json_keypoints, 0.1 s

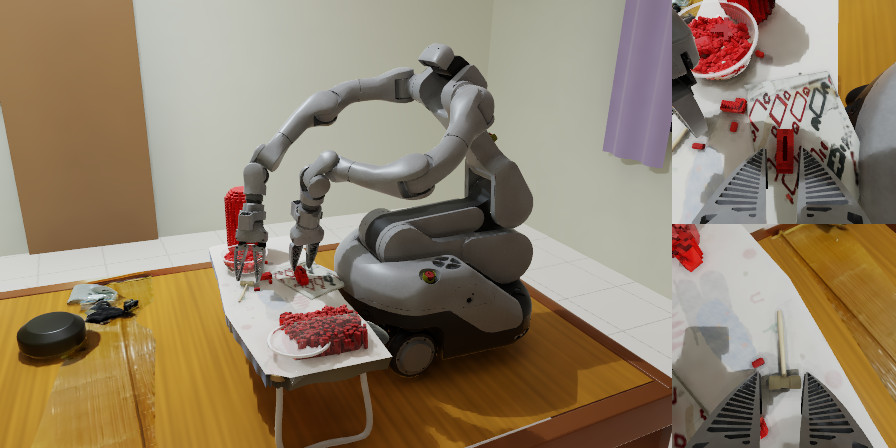R 645 -51 31, 19 35 -92, 88 -48 1, 55. L 478 -12 65, 4 -34 -94, -99 -13 0, 42. Camera 958 1697 854, -31 -89 -34, -94 33 0
{"right": {"points": [622.2, -92.3, 141.4, 612.5, -32.8, 31.1, 678.5, -68.8, 31.5]}, "left": {"points": [473.3, 27.9, 178.2, 447.1, -16.4, 65.4, 508.9, -8.3, 65.1]}}

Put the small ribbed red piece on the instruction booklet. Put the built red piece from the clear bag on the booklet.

{"right": {"points": [622.1, -95.6, 141.3, 612.0, -36.4, 30.4, 679.6, -73.8, 31.2]}, "left": {"points": [477.7, 43.7, 201.3, 451.3, -0.7, 88.3, 514.8, 8.0, 88.2]}}
